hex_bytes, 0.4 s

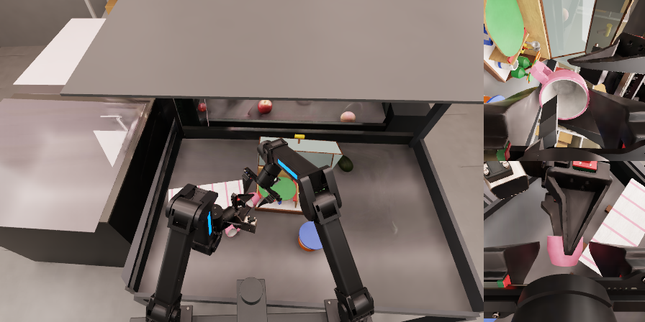R 18 926 474, -44 84 -31, -68 -9 73, 71. L 13 932 470, 73 21 65, 4 -96 26, 50. Camera 1219, -2 82 57, 100 2 0

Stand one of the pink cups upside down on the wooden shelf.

8097FD80E80B8048049048008008008008008008EA
